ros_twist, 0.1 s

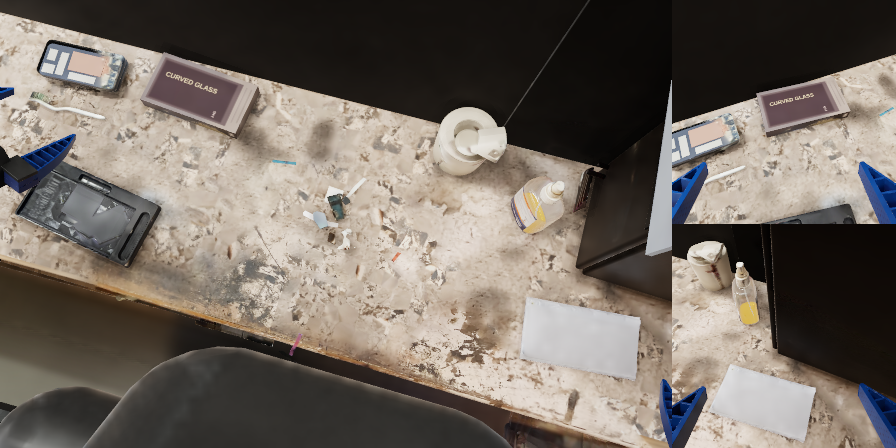R 237 -419 246, 75 31 -59, 38 -93 0, 102. L 334 419 232, 75 -31 -58, -36 -93 2, 102. Camera 141 -21 905, 24 7 -97, 27 -96 0

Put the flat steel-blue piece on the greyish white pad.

right_twist: {linear: {x: 0.011, y: 0.012, z: -0.023}, angular: {x: 0.00, y: 0.00, z: 0.00}}
right_gripper: {position: 0.102}
left_twist: {linear: {x: 0.000, y: 0.000, z: 0.000}, angular: {x: 0.00, y: 0.00, z: 0.00}}
left_gripper: {position: 0.102}
